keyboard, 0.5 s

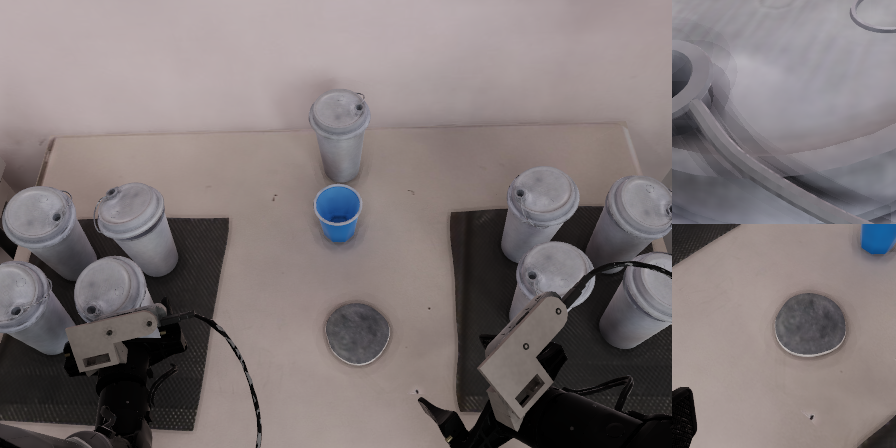R 111 642 199, -53 65 55, 72 0 69, 94. L -298 775 327, -18 38 91, 98 -4 21, 94. Camera 848, -3 86 52, 100 3 0

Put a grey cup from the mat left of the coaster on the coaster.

R> x10 L> a1 r1 w1 x10
